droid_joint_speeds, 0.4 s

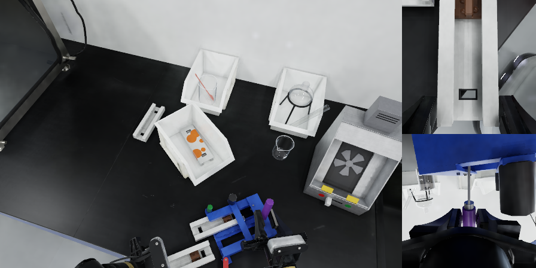R joints 22 112 -33 -5 -65 9, 404 -109 104, 88 46 -12, -45 89 10, 18. L joints -37 80 -31 -23 22 34, 207 107 46, 28 -37 -89, -79 -62 1, 47. Camera 171 -8 790, 51 16 -84, 30 -95 1

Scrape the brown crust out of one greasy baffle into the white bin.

[0.05, -0.36, -0.23, -0.03, 0.50, 0.09, 1.00, 0.25, 0.07, -0.54, 0.22, 0.41, 0.01, 0.96]
